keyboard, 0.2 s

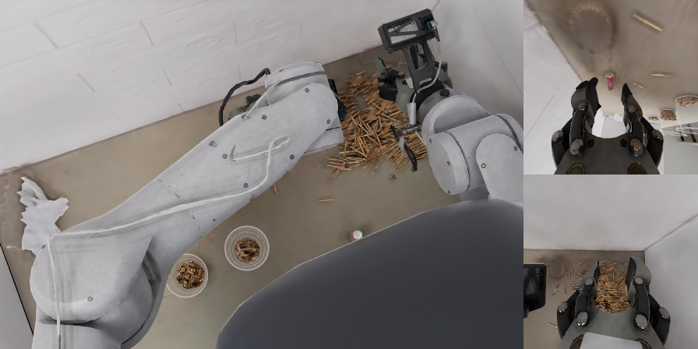R 199 935 327, -26 64 72, 94 0 34, 46. L -18 987 220, -27 96 9, 27 17 -95, 37. Camera 1024, 0 99 16, 100 0 0

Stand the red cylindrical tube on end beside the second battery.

R> x1 L> d1 r1
